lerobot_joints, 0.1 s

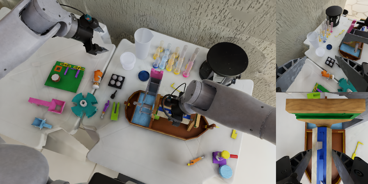R joints -6 -60 -33 -90 50 32 29, 371 -41 99, -2 26 -97, 100 5 0, 46. L joints 46 -20 -46 -89 -29 32 -53, 498 299 290, 45 -42 -79, -81 -56 -16, 82. Camera 100 12 897, 37 13 -92, 34 -94 0
{"right_j1.pos": -5.9, "right_j2.pos": -60.2, "right_j3.pos": -32.8, "right_j4.pos": -89.6, "right_j5.pos": 49.8, "right_j6.pos": 32.1, "right_j7.pos": 28.7, "right_grip.pos": 56, "left_j1.pos": 45.8, "left_j2.pos": -20.1, "left_j3.pos": -45.7, "left_j4.pos": -89.0, "left_j5.pos": -29.1, "left_j6.pos": 32.4, "left_j7.pos": -52.7, "left_grip.pos": 99}

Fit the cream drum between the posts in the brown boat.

{"right_j1.pos": -5.8, "right_j2.pos": -60.5, "right_j3.pos": -32.8, "right_j4.pos": -88.9, "right_j5.pos": 49.8, "right_j6.pos": 31.9, "right_j7.pos": 29.2, "right_grip.pos": 0, "left_j1.pos": 45.8, "left_j2.pos": -20.1, "left_j3.pos": -45.7, "left_j4.pos": -89.0, "left_j5.pos": -29.1, "left_j6.pos": 32.4, "left_j7.pos": -52.7, "left_grip.pos": 100}
